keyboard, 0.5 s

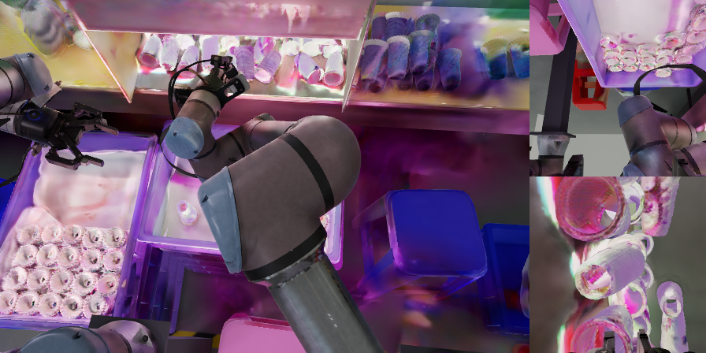R -124 705 647, 22 30 93, 7 -96 29, 21. L -365 652 376, 91 34 -21, 22 1 97, 75. Camera 751, -4 91 42, 100 4 0

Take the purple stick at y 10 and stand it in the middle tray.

R> x21 L> x1
